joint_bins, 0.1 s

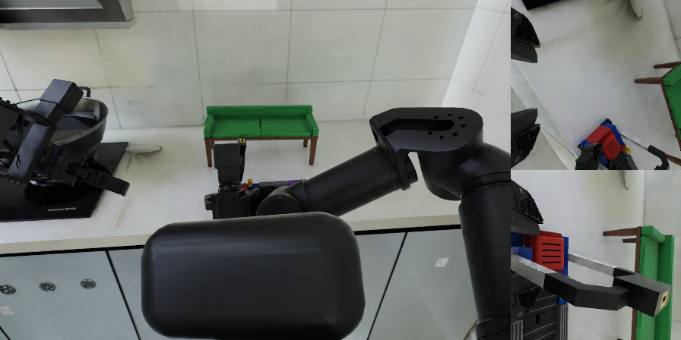R joints -115 -18 120 -115 -132 -23 -73, 557 31 69, 86 2 -50, 3 -100 2, 43. L joints -102 71 -62 -102 126 82 28, 483 273 174, 55 -32 -77, -50 -86 0, 55. Camera -67 20 562, 83 -7 -55, -8 -100 0

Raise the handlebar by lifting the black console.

129 131 127 130 127 126 125 0 128 128 128 128 128 128 128 174
